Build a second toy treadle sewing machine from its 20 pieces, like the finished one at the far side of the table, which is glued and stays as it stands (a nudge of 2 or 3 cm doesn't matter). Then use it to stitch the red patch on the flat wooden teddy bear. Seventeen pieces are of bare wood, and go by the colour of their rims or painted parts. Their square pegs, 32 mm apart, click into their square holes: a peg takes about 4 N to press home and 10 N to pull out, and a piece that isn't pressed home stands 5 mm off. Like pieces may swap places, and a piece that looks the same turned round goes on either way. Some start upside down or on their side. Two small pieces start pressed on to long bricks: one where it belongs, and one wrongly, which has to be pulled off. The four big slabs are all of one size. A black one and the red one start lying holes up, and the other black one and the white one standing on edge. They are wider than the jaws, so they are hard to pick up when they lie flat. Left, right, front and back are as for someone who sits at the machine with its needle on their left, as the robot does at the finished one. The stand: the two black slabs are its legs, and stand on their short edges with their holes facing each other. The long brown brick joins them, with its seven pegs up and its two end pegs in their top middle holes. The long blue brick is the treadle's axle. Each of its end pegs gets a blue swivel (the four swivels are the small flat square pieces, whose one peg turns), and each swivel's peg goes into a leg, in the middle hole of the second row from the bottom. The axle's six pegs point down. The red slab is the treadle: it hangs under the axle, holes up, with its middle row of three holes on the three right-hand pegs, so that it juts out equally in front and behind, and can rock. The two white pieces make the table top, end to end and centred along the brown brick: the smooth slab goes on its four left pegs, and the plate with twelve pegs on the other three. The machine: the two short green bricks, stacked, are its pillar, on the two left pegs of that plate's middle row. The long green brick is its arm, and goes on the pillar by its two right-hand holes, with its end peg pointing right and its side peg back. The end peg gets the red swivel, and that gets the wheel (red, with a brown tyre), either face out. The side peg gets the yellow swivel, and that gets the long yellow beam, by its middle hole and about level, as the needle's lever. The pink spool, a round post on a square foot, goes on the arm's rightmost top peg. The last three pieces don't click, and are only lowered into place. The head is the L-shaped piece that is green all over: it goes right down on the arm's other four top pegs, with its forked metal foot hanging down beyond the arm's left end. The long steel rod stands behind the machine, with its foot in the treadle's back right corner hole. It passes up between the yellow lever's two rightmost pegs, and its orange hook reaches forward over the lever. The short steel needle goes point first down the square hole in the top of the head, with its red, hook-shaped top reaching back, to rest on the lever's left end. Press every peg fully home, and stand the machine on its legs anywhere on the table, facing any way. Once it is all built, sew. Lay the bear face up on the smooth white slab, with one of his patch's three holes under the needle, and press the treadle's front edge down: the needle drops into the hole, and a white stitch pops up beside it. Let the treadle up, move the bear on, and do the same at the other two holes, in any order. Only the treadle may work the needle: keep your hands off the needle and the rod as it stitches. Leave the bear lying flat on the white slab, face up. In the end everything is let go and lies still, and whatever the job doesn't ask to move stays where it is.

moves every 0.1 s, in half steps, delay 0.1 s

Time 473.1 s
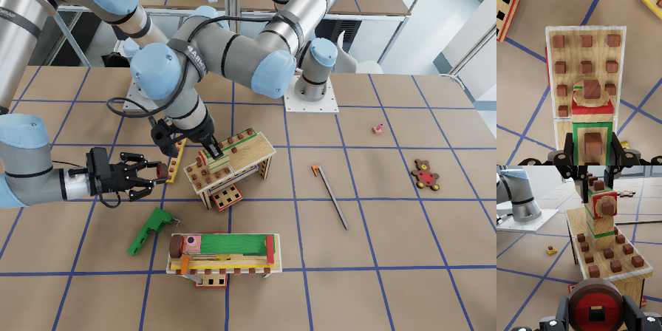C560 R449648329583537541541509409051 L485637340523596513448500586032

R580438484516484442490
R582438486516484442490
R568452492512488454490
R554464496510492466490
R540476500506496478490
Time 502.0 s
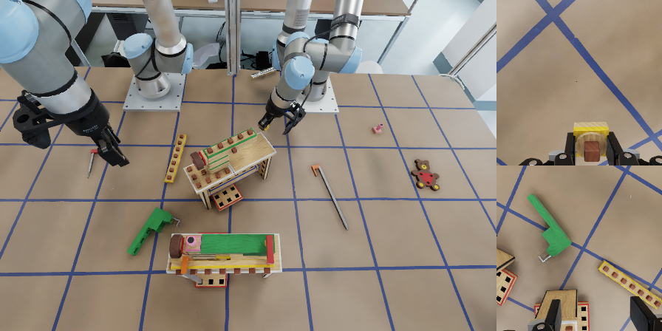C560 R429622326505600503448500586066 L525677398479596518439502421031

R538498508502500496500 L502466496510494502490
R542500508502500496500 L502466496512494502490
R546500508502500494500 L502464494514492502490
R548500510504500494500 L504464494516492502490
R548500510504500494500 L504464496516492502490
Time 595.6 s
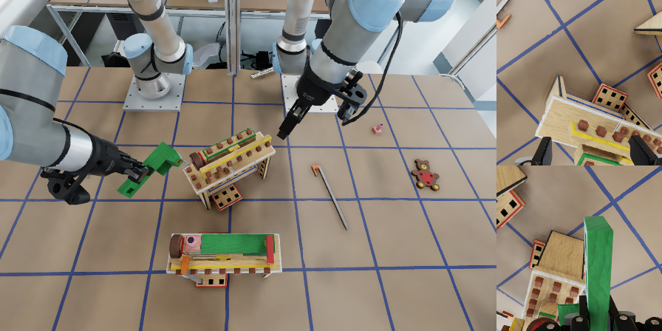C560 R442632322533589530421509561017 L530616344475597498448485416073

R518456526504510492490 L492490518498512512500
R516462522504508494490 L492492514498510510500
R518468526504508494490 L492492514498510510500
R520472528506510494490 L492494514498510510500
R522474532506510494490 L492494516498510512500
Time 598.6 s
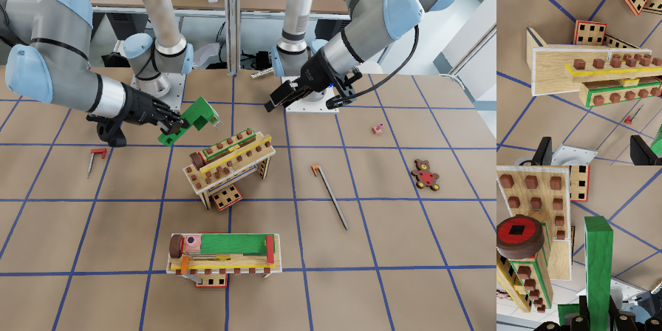C560 R465621352558574534444507582017 L522612359443582506432458439073

R530494540508510494490 L492496518498512512500
R530494540508510494490 L490496518498512512500
R530496540508510494490 L490496518498512512500
R526496534506508494490 L492498516498510510500
R526496534506508494490 L492498516498510510500
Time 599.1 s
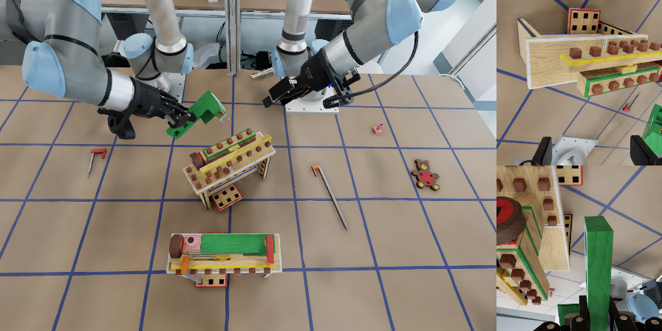C560 R470621358562570534448505585017 L521611362439579509432454444073

R526496536508508494490 L492498516496510510500
R526496538508508494490 L492498518496510512500
R528496540508508494490 L490496518496510512500
R530496540508510494490 L490496518498512512500
R530496540508510494490 L490496518498512512500
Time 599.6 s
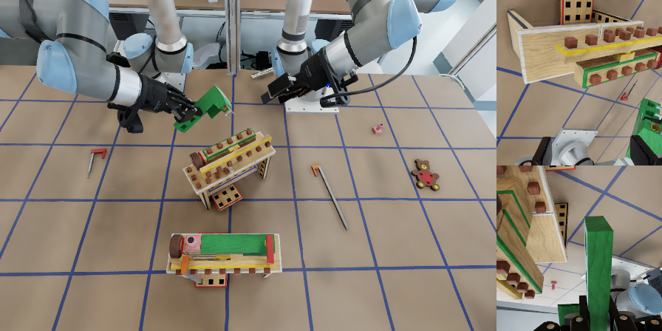C560 R474621364566567534452503588017 L520611365435575512432449448073

R530496540508510494490 L490498518498512512500
R526496534508508494490 L492498516498510510500
R526498534508508494490 L492500516498510510500
R526498534508508494490 L492498516498510510500
R526500536508508494490 L492498516498510512500
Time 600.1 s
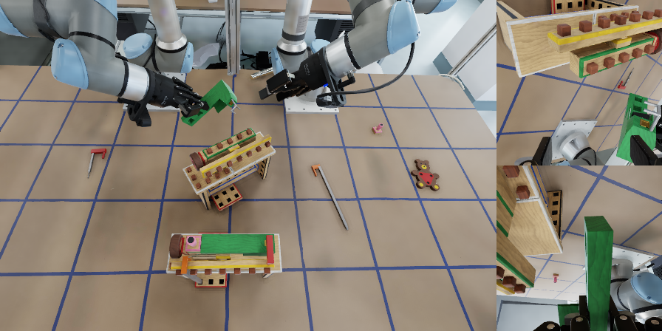C560 R478621369570563534456500590017 L518611367432571515432444453073

R528500538508508494490 L492498518498510512500
R528500540508508494490 L490498518498512512500
R530502540510508494490 L490498518498512512500
R530502540510510494490 L490498518498512512500
R526502534508508496490 L492500514498510512500
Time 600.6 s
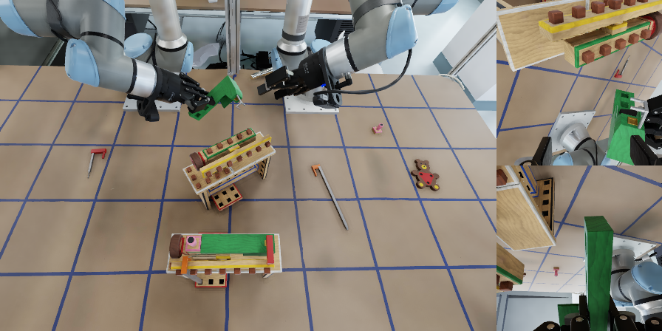C560 R483621375573559534460497592017 L517610370428567518432440458073

R524508532506508496490 L492500514498510512500
R522514530506506496490 L492500514498510512500
R520522528506506496490 L490500516498510512500
R520524528506506496490 L490500516498510512500
R518526526506504496490 L490500516498510512500
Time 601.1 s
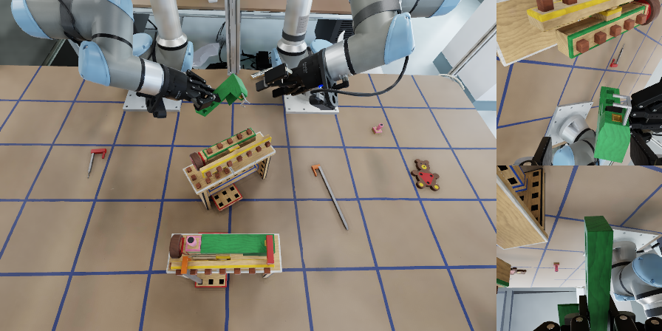C560 R486623379576556533463494593017 L516610372426564521434436462073

R518524524504504498490 L492500514498510510500
R516522522504504498490 L492500514498510510500
R516520520 L492500512498508508500
R514518518504504498490 L494500512498508508500
R510512514 L490502510498506508500
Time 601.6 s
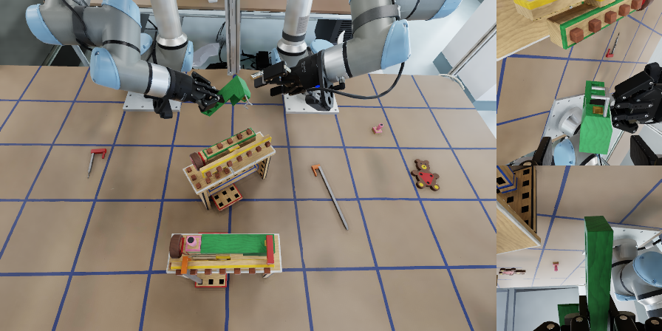C560 R488627382577555533465492593017 L514610374424560524435432466073

R506508510 L488504512500506506500
R504504506 L486506510500506506500
L486508510500506506500
L486508510500504504500
L488506510500504504500
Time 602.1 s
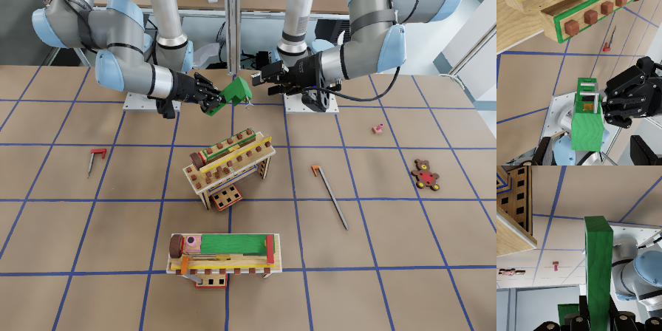C560 R489629384578554533466491594017 L513610376423557527437429468073

L488506508
L488506508500504504500
L490504508
L490504506
L492504506
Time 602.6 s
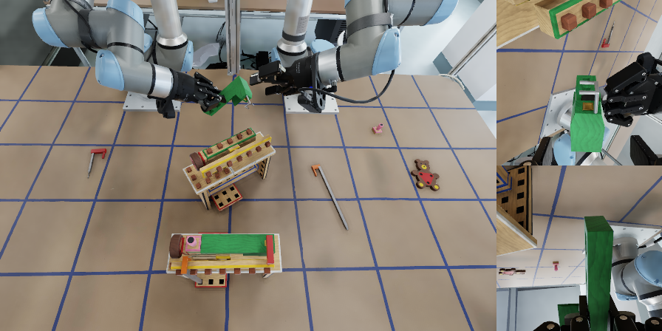C560 R490629384578554533466491594017 L511611377422556528437428470073

L492504506498502502500
L492504504
L492504504498502504500
L492504504
L492502506
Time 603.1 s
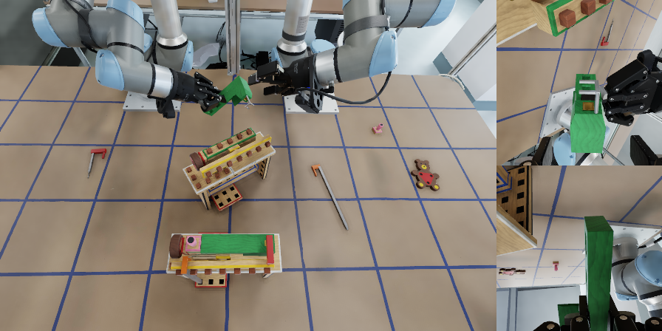C560 R490629384578554533466491594017 L510612378422555528438427470073

L492502506
L492502506500502502500
L492502506
L494502504
L496502504
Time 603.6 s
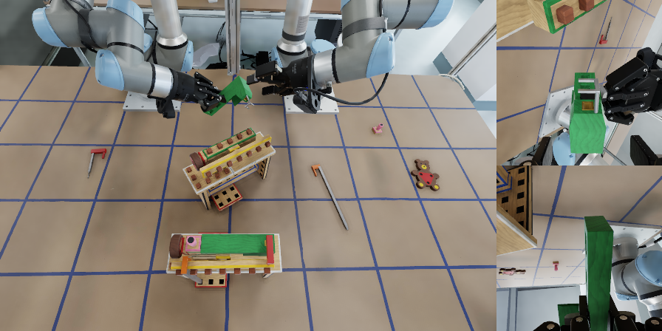C560 R490629384578554533466491594017 L509612379421555529438427471073

L496502502
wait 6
L494508502500502502500
L486514506
L480520508500502504500
L480520508
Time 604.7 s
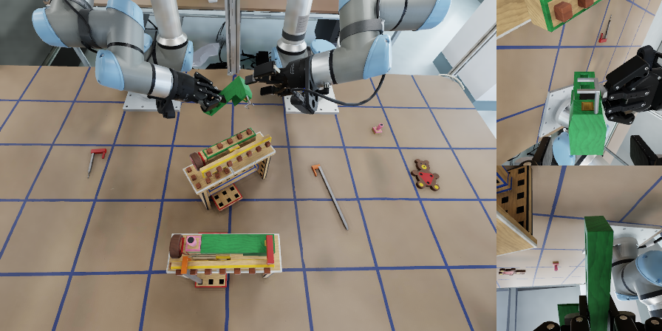C560 R490629384578554533466491594017 L508613379421554529439426471073

L480518508
L480516508
L480516508
L480514506
L482512506
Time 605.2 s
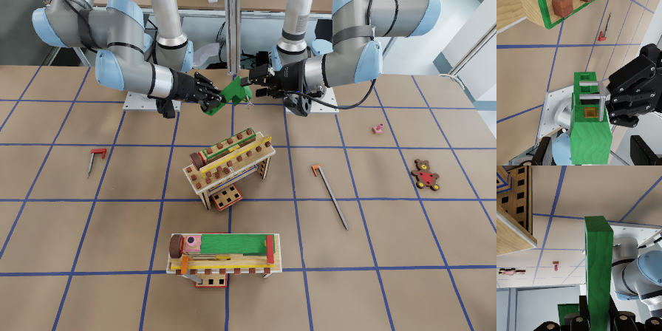C560 R490629384578554533466491594017 L505616381421553530440425472073

L482512506
L484510506
L484510506
L486508506
L488506506
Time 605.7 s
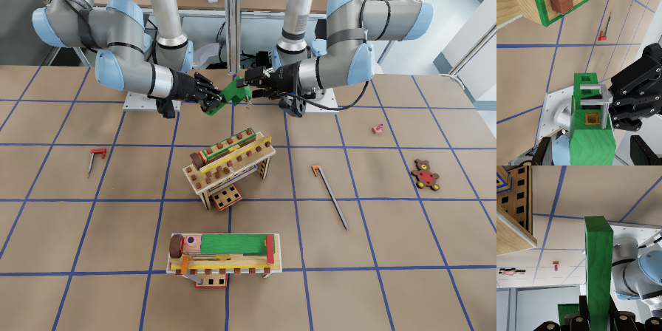C560 R490629384578554533466491594017 L502618381421553530440425472073

L490506504
L492504504
L492504504
L492504504
L492504504
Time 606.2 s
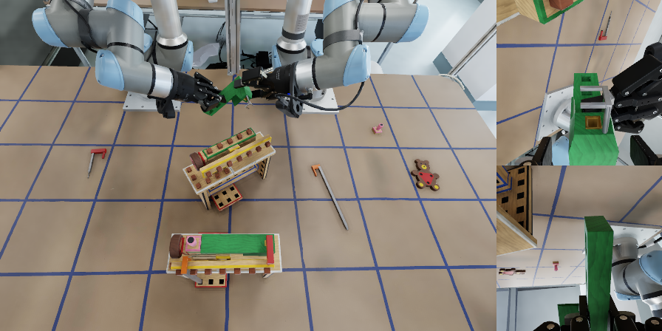C560 R490629384578554533466491594017 L501619382421553530440425472073

L494504504
L494504502
L494502502
L494502502
L494502502
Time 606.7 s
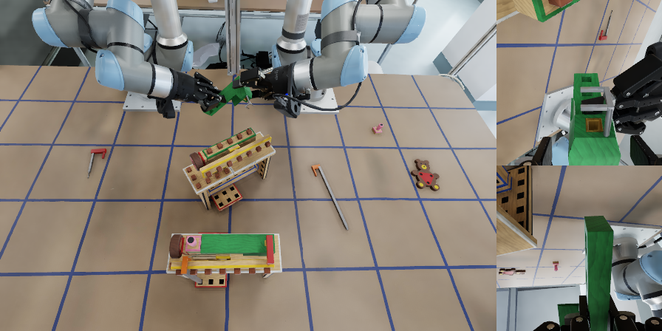C560 R490629384578554533466491594017 L499619382421553530440425472073

L494504504
L494504504
L492504504
L494502502
L496502502
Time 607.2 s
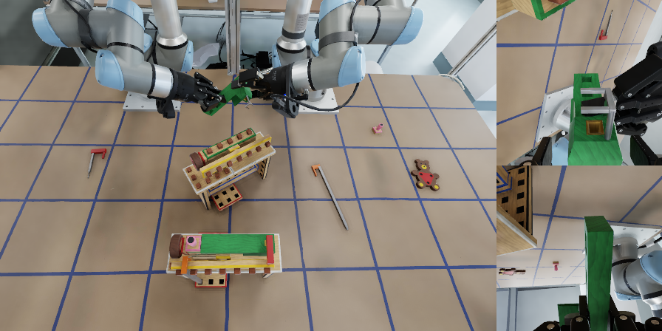C560 R490629384578554533466491594017 L499620383421553530440425472073

hold
L498500500500500500460
L500500500500500500460
L500498500500500500460
hold
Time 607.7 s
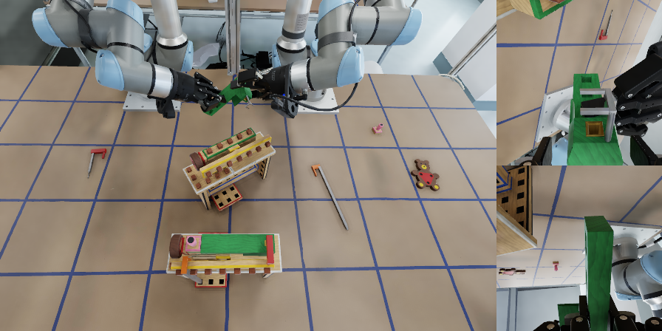C560 R490629384578554533466491594017 L498620383421553530440425472067

L500500500500500500460
L500500500500500500460
L500500500500500500461
L500500500500500500461
L500500500500500500461
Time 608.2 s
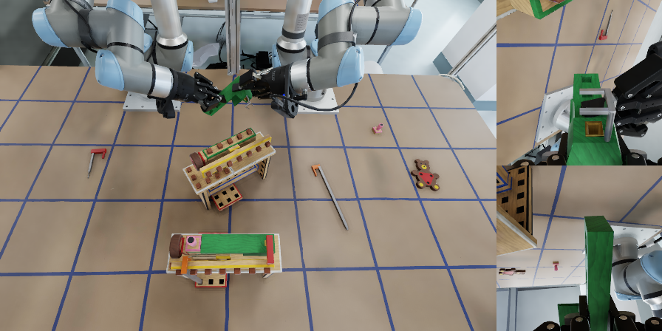C560 R490629384578554533466491594017 L498620383421553530440425472040

hold
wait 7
R500500500500500500526
R500500500500500500526
R500500500500500500526
R500500500500500500526
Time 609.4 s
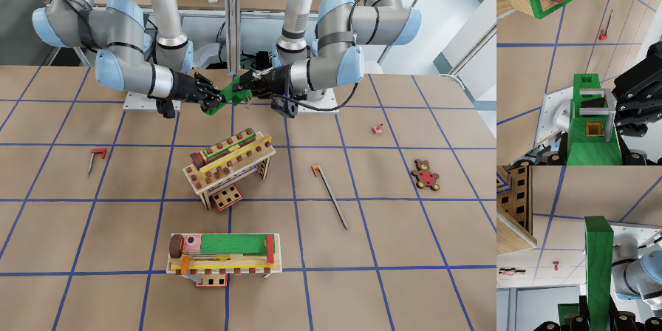C560 R490629384578554533466491594017 L498620383421553530440425472040

R500500500500500500526
R500500500500500500511
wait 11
R490492496
R482486492
R474480488
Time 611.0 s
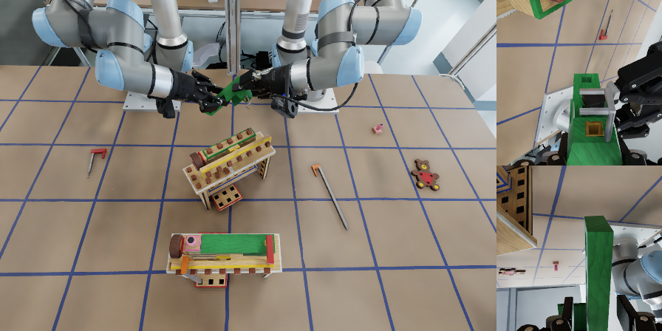C560 R489629384578554533466491594043 L498620383421553530440425472040

R468476484
R466472482498502500500
R466470482
R466468482498504500500
R466468480
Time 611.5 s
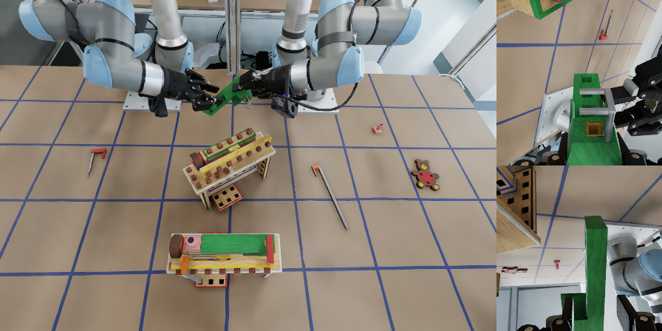C560 R484625381578554532467491594043 L498620383421553530440425472040

R474474484
R478472482498508500500 L500494498
R482470482498514498500 L500488494
R484466480498518498500 L500482490
R486462476498522498500 L500478488
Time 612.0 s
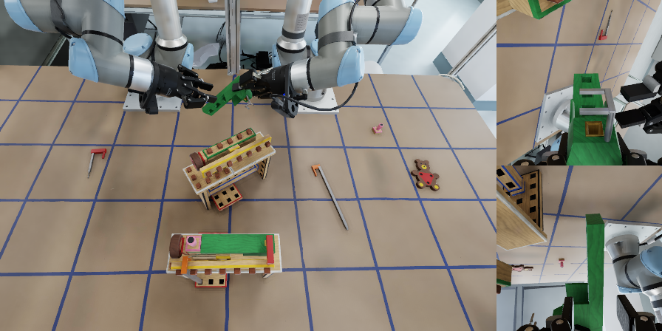C560 R481620379579554529471492595043 L498619383421553530440425472040

R486460476498522498500 L500478486
R488466478498520498500 L500480488
R488446468496530498530 L500462476506496498490
R486428456496540498530 L500444466510494496490
R486410446494550498530 L500432456524486492490
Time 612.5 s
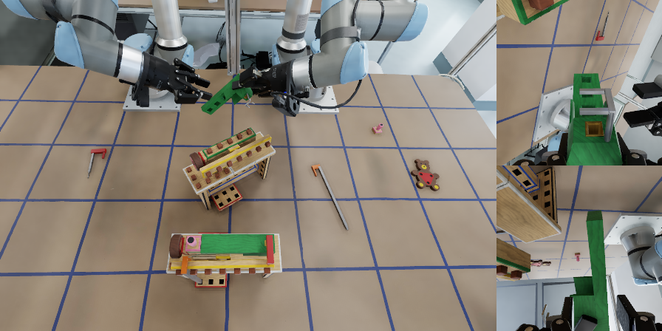C560 R479614375583553517483494598043 L498615380421553530440426471040

R488396438494556496530 L498426450536480488490
R490406444494550496523 L498436454536478488490
R492420454494542496509 L498448460534480488490
R494434464496534496500 L500460468528484490490
R496444470496528498500 L500468472524486490490
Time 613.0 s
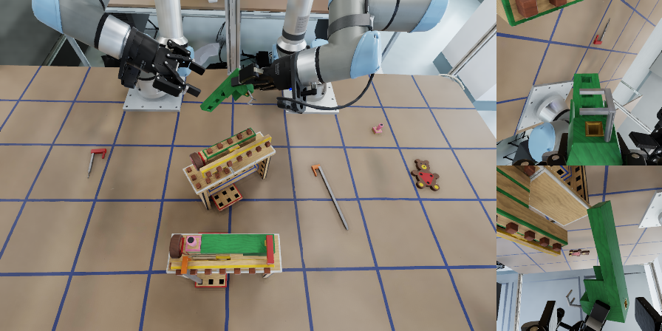C560 R477601367585553496507497600073 L498606374421553531439434455040

R496450472498526498500 L500474474522488492490
R496460476498522498500 L500480478520490492490
R496462476498520498500 L500482478518490494490
R498462476498520498500 L500482478520490494490
R498462476498522498500 L500480476520490492490
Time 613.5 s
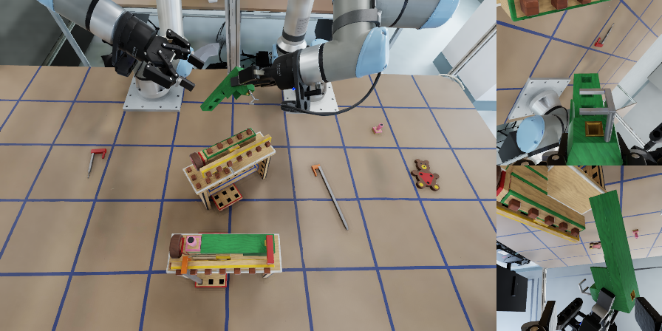C560 R477594363584551483521498598073 L498602370421552531440443443040

R498460474498522498500 L500480474520488492490
R498458474496524498500 L500480474520488492490
R500464478498520500500 L500484478518490494490
R508472476498518500500 L500482476520490494490
R516478472498516500500 L500482472520488492490
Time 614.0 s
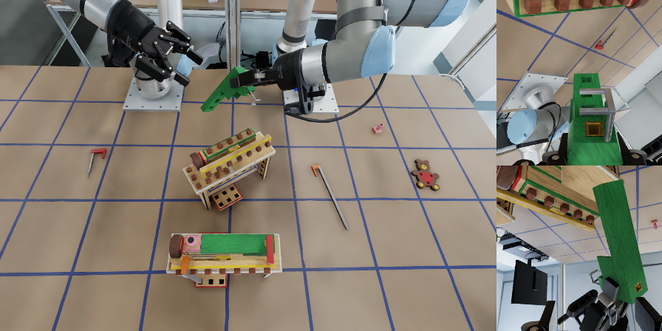C560 R476588359582551474531499595073 L498599367421552532441451435040

R522482470498516500500 L500480470522488492490
R528486466498516498500 L500478466524486490490
R524488470498512498500 L500482472522488492490
R518492478500508498500 L500480470522488492490
R512496488 L500480468524486492490
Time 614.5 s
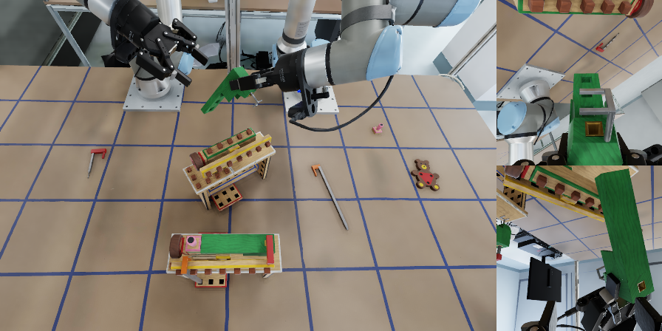C560 R480585354580550466539501592073 L498596362421552533444462426040

R506500494 L500478464526486490490
R502500496 L500478464526486490490
L500478464526486490490
L500480466524486492490
L500482470522488492490
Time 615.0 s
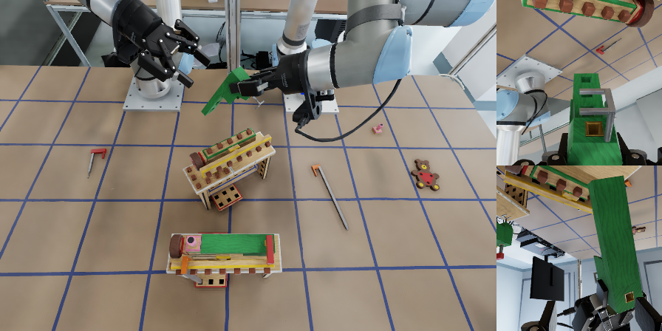C560 R480585354580550466540500592073 L498592357421551534449475418040

L500484472520488492490
L500486474518490494490
L500486476516490494490
L500490480514492496490
L500490482512494496490
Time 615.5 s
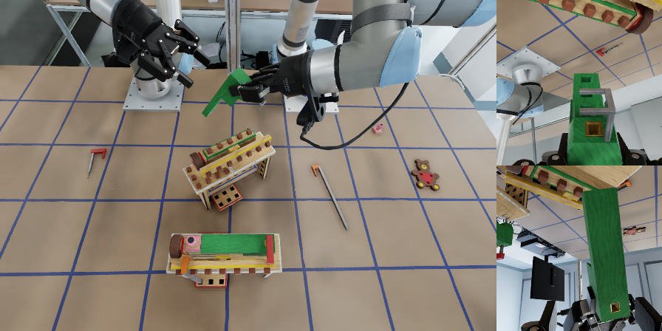C560 R480585353580550466540500592073 L498590353421551534452484414040

L500492484512494496490
L500492484512494496490
L500492486510494496490
L500494486510494496490
L500494488508496496490
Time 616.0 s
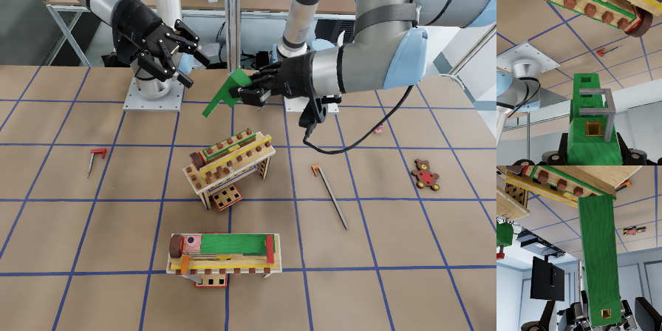C560 R480585353580550466540500592073 L498588351421551534455490411040

L500494490508496498490
L500496490506496498490
L500496492506496498490
L500496492506496498490
L500496492506498498490
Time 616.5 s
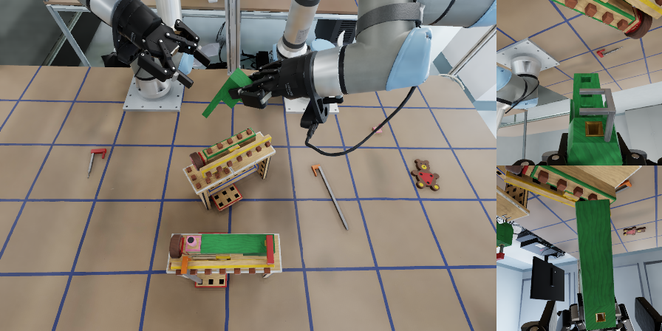C560 R480585353580550466540500592073 L497587349421550534457494410040

L500496492506498498490
L500496492506498498490
L500498492506498498490
L500498492506498498490
L500498492506498498490
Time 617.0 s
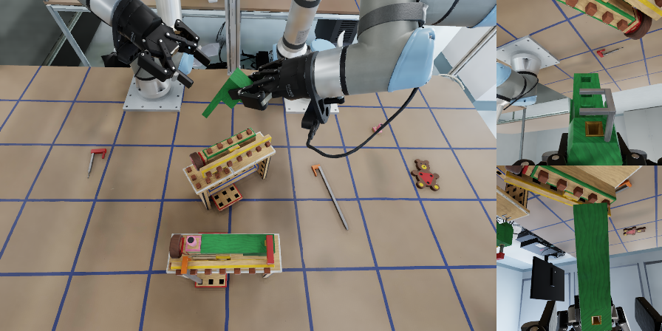C560 R480585353580550466540500592073 L497586348421550535458497409040

L500498492506496498490
L500498494504496498490
L500498494
L500500496
hold
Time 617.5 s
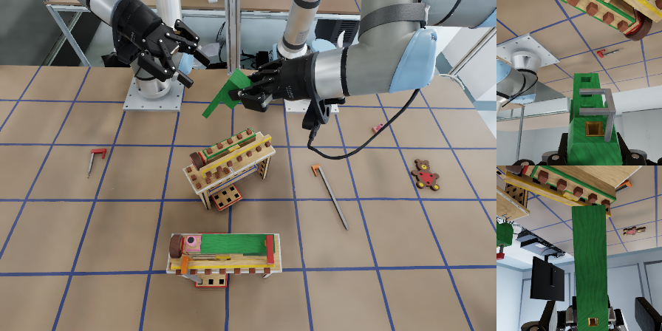C560 R480585353580550466540500592073 L497586347421550535459499409040

hold
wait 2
R510506496
R518512492498500500500
R524516488
R522516488
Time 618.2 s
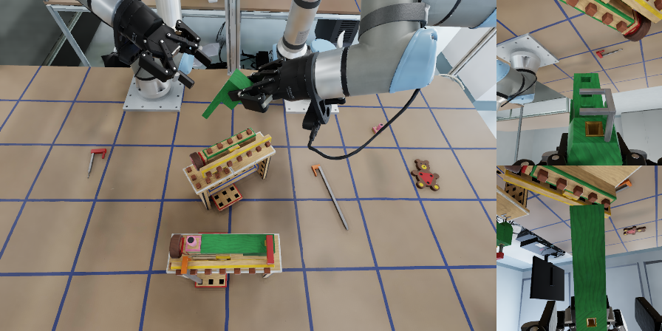C560 R482586353580549465540500592073 L497586347421550534460499408040

R522516488
R522516490
R522516490
R520516490
R520514492
